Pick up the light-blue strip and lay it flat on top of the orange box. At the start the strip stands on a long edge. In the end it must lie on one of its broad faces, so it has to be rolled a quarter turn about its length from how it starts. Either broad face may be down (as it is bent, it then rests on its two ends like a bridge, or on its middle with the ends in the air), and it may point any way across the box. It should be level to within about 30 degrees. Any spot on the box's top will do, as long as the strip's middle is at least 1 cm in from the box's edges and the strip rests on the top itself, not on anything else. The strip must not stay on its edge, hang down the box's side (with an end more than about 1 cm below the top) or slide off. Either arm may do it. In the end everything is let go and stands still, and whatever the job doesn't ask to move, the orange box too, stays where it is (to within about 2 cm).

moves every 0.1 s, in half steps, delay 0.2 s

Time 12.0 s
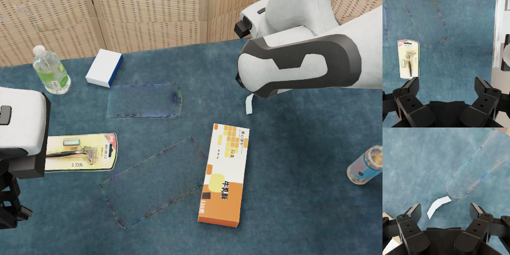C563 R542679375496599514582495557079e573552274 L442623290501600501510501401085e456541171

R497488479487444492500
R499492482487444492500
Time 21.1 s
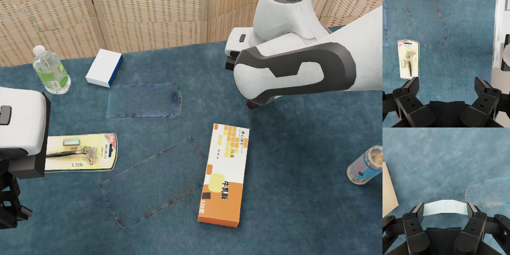C563 R541689369501600502532498595063e575557279 L442623290501600501510501401085e456541171

R499490496494498501490
R499490496494498501490
R499490496496498501490
R500490500
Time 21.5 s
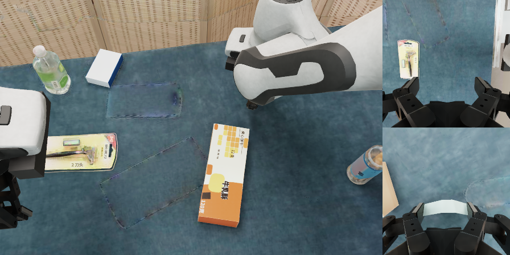C563 R541689369501600502532498595063e575557279 L442623290501600501510501401085e456541171

R502490502
R502492502
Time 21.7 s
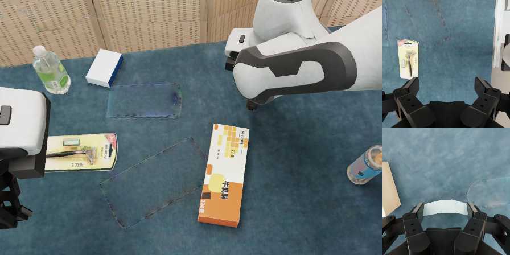C563 R541689368500600501532499595063e575557279 L442623290501600501510501401085e456541171

R500492502
R500492502
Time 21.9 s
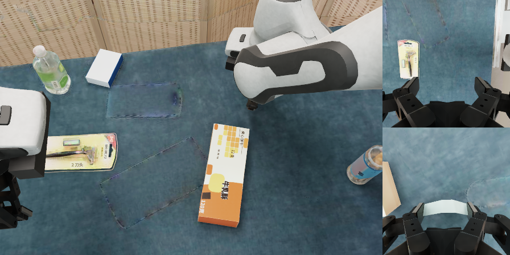C563 R541689368500600501532499595063e575557279 L442623290501600501510501401085e456541171

R500492502
R500492502
R502494502
R501496504
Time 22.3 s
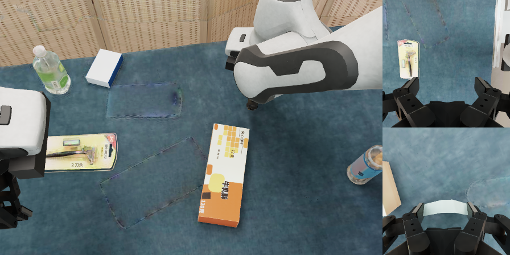C563 R541688368500600501532499595063e575557278 L442623290501600501510501401085e456541171

R499498504
hold
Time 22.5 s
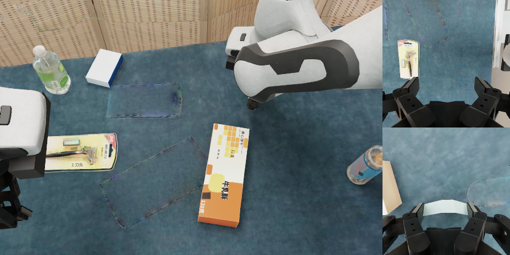C563 R541688368500600501531499595063e576557278 L442623290501600501510501401085e456541171

hold
hold
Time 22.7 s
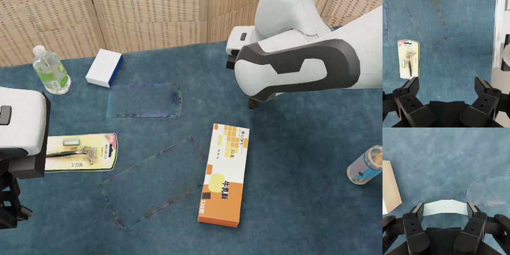C563 R541687368500600501531499595063e576557278 L442623290501600501510501401085e456541171

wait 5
R492480485501500508490
R483454469504498515490
R471436439508498526490
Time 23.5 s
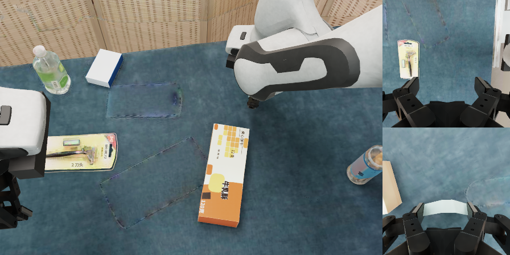C563 R541687368500600500531500595063e576557278 L442623290501600501510501401085e456541171

R467424410515500535490
R470434394518500537490
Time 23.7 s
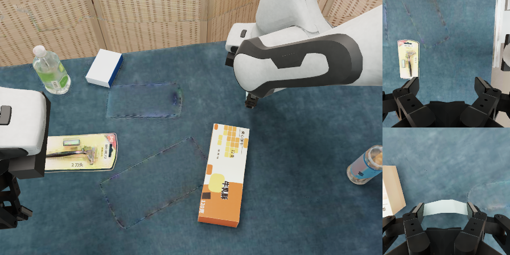C563 R538685367494600500531502595063e577555277 L442623290501600501510501401085e456541171

R477450385519500535490
R493470400516502525490
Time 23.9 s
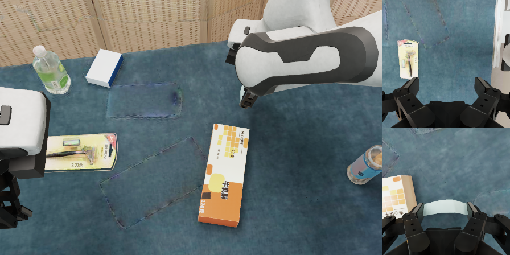C563 R533679363483599502531503595063e579551272 L442623290501600501510501401085e456541171

R495486402518502525490
R490496405520502529490
